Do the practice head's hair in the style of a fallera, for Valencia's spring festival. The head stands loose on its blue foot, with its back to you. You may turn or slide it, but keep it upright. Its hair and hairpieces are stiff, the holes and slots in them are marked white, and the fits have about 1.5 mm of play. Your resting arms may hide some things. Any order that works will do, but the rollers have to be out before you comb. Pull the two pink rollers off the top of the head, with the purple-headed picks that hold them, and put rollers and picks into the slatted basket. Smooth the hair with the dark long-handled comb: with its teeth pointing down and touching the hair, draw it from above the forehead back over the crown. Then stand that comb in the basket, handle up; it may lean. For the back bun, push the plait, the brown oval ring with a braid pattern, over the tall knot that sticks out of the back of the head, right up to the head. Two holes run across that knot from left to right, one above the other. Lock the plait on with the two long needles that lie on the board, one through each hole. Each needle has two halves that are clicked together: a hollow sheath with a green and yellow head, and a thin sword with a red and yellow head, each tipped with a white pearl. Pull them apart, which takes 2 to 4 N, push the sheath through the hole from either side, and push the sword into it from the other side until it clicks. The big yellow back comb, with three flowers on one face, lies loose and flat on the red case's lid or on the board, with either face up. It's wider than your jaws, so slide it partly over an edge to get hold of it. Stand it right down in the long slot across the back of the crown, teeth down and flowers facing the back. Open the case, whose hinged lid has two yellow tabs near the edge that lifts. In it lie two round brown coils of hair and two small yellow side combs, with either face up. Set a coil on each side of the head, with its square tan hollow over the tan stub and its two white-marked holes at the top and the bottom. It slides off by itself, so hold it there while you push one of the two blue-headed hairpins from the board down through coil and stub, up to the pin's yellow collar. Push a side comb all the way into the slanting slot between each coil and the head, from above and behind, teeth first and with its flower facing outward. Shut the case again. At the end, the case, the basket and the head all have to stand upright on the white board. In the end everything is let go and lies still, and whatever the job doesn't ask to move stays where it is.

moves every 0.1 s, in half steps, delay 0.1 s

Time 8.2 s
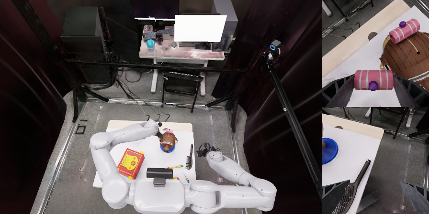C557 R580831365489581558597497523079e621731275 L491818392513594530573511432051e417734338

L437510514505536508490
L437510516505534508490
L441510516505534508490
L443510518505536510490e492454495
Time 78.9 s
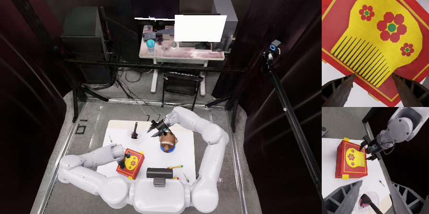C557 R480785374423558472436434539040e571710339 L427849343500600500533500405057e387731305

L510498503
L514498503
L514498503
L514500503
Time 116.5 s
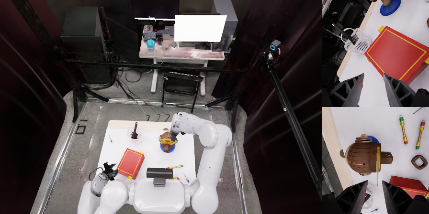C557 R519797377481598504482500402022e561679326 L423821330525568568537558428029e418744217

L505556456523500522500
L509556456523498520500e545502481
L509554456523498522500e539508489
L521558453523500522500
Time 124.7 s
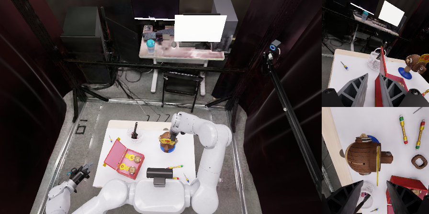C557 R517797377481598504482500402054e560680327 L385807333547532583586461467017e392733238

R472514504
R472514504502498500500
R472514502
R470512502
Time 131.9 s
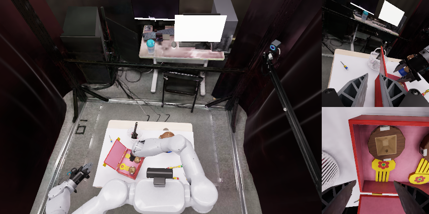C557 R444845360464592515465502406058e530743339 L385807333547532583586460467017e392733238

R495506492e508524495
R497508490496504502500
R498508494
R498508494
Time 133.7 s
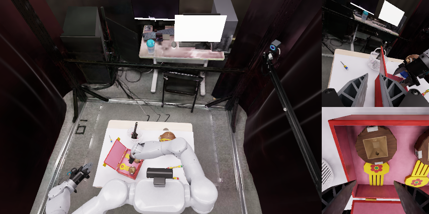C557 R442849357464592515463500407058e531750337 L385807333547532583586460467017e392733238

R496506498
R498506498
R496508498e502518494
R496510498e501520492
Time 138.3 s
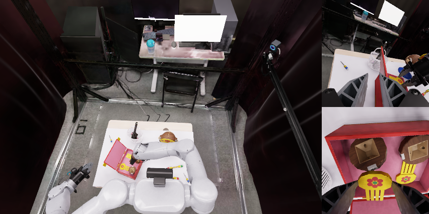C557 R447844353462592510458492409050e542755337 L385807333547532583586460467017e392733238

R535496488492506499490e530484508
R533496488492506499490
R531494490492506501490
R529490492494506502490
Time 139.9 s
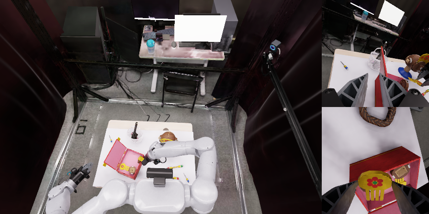C557 R470838344458590496444471422050e568750337 L385807333547532583586460467017e392733238

R526490494490510503490
R526488494490510505490
R526488494490510505490
R524490496490510503490
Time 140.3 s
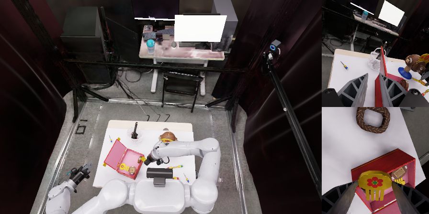C557 R475836342455589493440464428050e574749335 L385807333547532583586460467017e392733238

R524488496490510503490
R526488494490510505490
R528488494490510505490
R528488496488512505490
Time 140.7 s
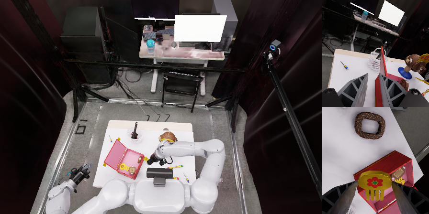C557 R480834341452587489437457435050e581748332 L385807333547532583586460467017e392733238

R524488496488512505490
R526490496488512505490
R527490492488512505490
R528490494488512505490
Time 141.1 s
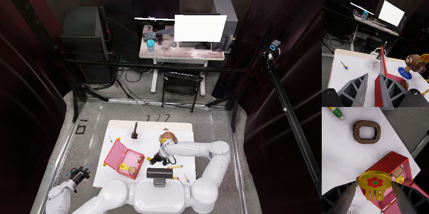C557 R485833340448584486434450444050e587747329 L385807333547532583586460467017e392733238

R528488494488512505490
R524492496490510503490
R522492497488510505490
R524490496486512505490
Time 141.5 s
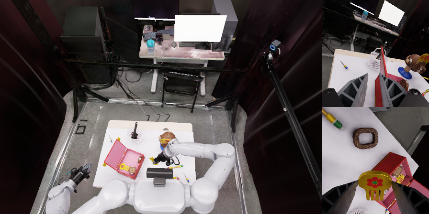C557 R491831339444581483431444454050e593746325 L385807333547532583586460467017e392733238

R528490500486516505490
R528488498488516505490
R518494499492508503490
R516494499492508505490
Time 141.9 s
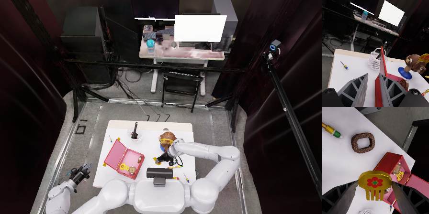C557 R496829339440578481430438466050e598745321 L385807333547532583586460467017e392733238

R522490501487514507490
R530490502486518507490
R526492502488514505490
R524492502488514505490
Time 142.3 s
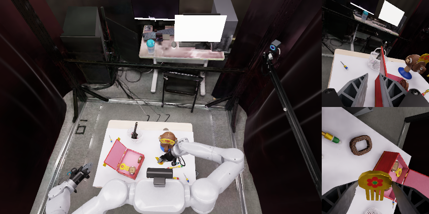C557 R500827339435574481430432477050e602744317 L385807333547532583586460467017e392733238

R526490504486516507490
R530492504484518507490
R522494503488514503490
R522494503490514505490
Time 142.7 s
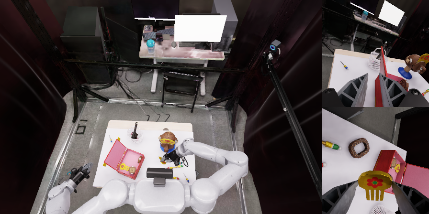C557 R505826339430569480431428492049e605743313 L385807333547532583586460467017e392733238

R526492504487516507490
R530492504486518507490
R522494503490514505490
R522494503490514505490e511486487
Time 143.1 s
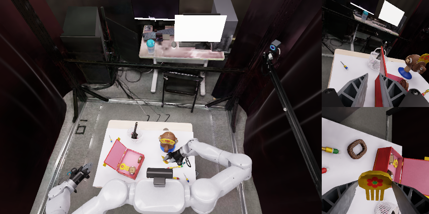C557 R509824340425564483434425505049e608742309 L385807333547532583586460467017e392733238

R526490504486516507490e513484485
R531490510488518505490
R524492508492514505490
R524492504490514505490
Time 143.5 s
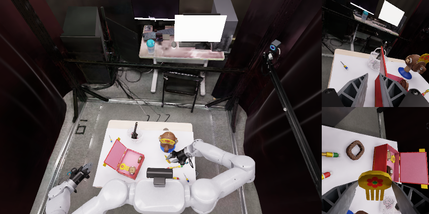C557 R515822341420559486440423519049e611740305 L385807333547532583586460467017e392733238

R526492502487518507490
R530492504487518507490
R526494502488514505490
R524494504490516505490
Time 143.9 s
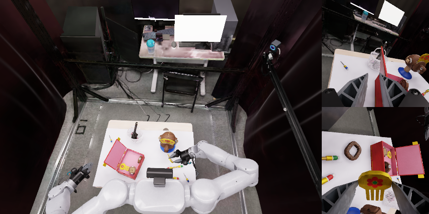C557 R520821342416554490446422532049e613739301 L385807333547532583586460467017e392733238

R526492504489518507490
R530492504487518507490
R526494504490514505490
R526494506490516505490
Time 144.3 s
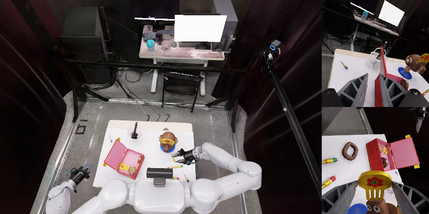C557 R525819343413549496454423544049e615738297 L385807333547532583586460467017e392733238

R526492508487520507490
R530492508487520509490
R522494503491514507490
R521496509492516505490
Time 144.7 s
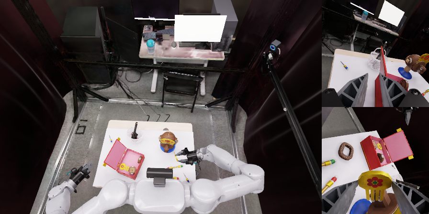C557 R529818344411545503464424555049e617737293 L385807333547532583586460467017e392733238

R521492513489520507490
R525494516487522509490
R523496520487524509490
R521496521489524509490
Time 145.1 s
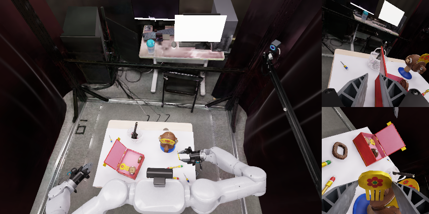C557 R533816347409540512476427564049e618736291 L385807333547532583586460467017e392733238

R519496521489522509490
R510500525489520507490
R504502528492518505490
R498502528491518507490
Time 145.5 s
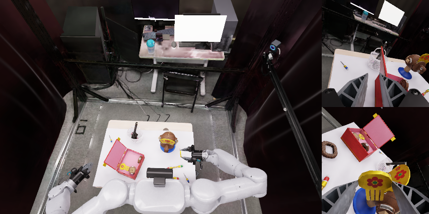C557 R536815352410536523491431572049e618736289 L385807333547532583586460467017e392733238

R496502526491516507490
R491506521494512506490
R486506523496508504490
R482506523498508504490
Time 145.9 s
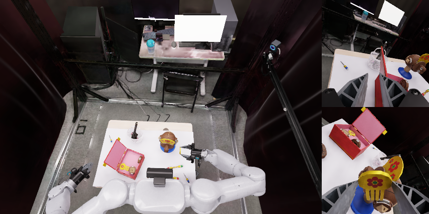C557 R535816358411533531502434575050e617737291 L385807333547532583586460467017e392733238

R482506523498508504490
R482504523496506504490
R484502523498506504490
R485502519498506502490
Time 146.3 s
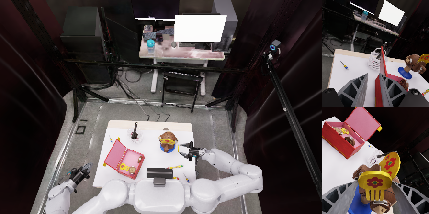C557 R532817363412532536508436576050e616739295 L385807333547532583586460467017e392733238

R487504517498506502490
R487502515498504504490
R489502513
R493504512500504502490
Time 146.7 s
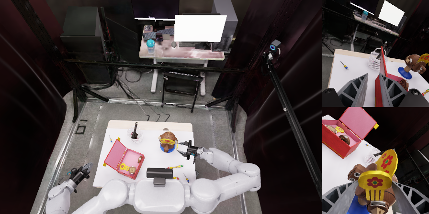C557 R530818366413531538511437577050e615741297 L385807333547532583586460467017e392733238

R495504512
R495506510
R497506510
R497504510
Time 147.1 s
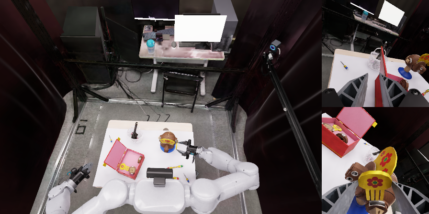C557 R530820368414531539512437577050e614742298 L385807333547532583586460467017e392733238

R495504510498502502490
R495502508
R496504506
R498506506
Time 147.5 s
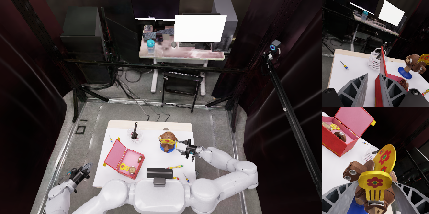C557 R530821370414531540513438577050e613743300 L385807333547532583586460467017e392733238

R496504506
R495504508500502502490
R495504508
R495504508
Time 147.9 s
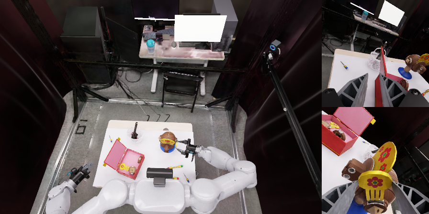C557 R529822371414531540514438577050e612744301 L385807333547532583586460467017e392733238

R497502508
R498500506
R498500504
hold
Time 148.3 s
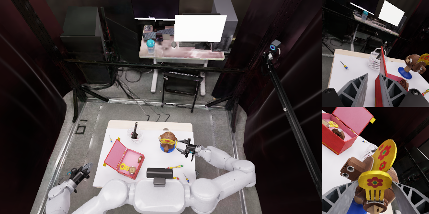C557 R529823372414531541514438577050e611744302 L385807333547532583586460467017e392733238

hold
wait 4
R498502502500502500490
R496506504
R496504502
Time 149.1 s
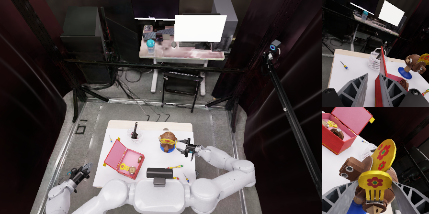C557 R529823372414531541515438577050e611745302 L385807333547532583586460467017e392733238

R500504504
R502506506
R502506504
R500506504
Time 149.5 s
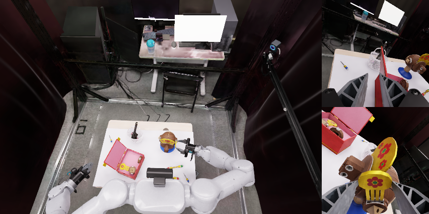C557 R529824373414531541515438577050e611746303 L385807333547532583586460467017e392733238

R502506506
R502506506
R502506506
R500506504
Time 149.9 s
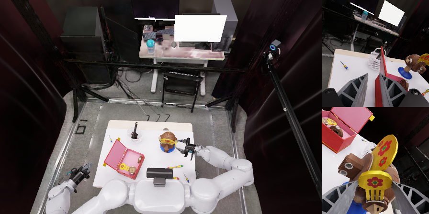C557 R529825374414531541515438577050e610746304 L385807333547532583586460467017e392733238

R500506506
R502506506
R502506506
R500506504
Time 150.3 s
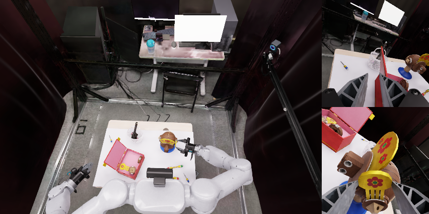C557 R529826375414531541515438577050e609747305 L385807333547532583586460467017e392733238

R500506504
R502506506
R502506506
R500508506
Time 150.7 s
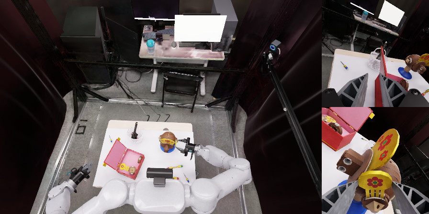C557 R529828376414531541515438577050e608748305 L385807333547532583586460467017e392733238

R500506504
R502504504
R502506506
R502508506
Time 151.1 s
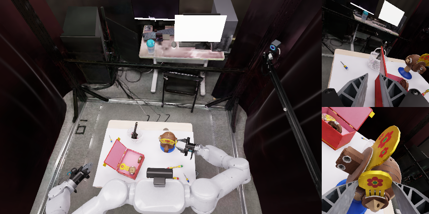C557 R529829377414531541515438577050e607749306 L385807333547532583586460467017e392733238

R500508506
R500504504
R500504504
R502506506
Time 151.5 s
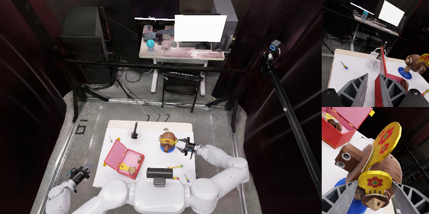C557 R529830378414531541515438577050e606750307 L385807333547532583586460467017e392733238

R502506506
R502506504
R500506504
R500504504
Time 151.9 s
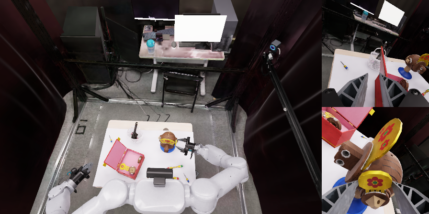C557 R530831379414531541515438577050e606751308 L385807333547532583586460467017e392733238

hold
hold
hold
R500500500500500498514
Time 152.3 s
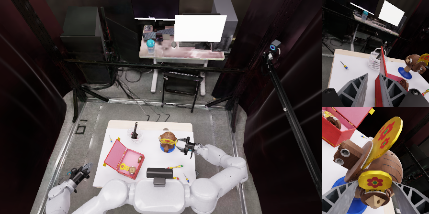C557 R530832379414531541515438577050e605751308 L385807333547532583586460467017e392733238

R500500500500500498509
R502498500500500498506
hold
hold
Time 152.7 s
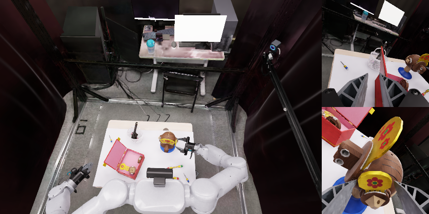C557 R529831379414531542515438577058e606751308 L385807333547532583586460467017e392733238

hold
R510498495
R521494489
R527492486
R527492486
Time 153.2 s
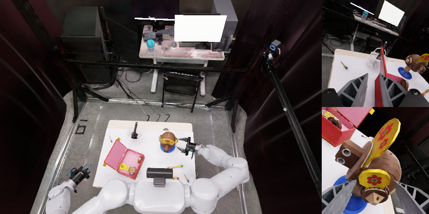C557 R532830378415531542515438577058e607750307 L385807333547532583586460467017e392733238

R515490481500500500485
R506490474498502500485
R500490472496502500492
R500488472
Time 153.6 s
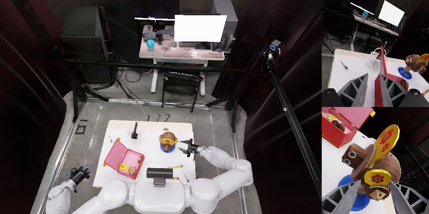C557 R534829374415532542515439578044e610747303 L385807333547532583586460467017e392733238

R500488472498502498500
R501494484
R495494486498502500500
R487494483496502498500
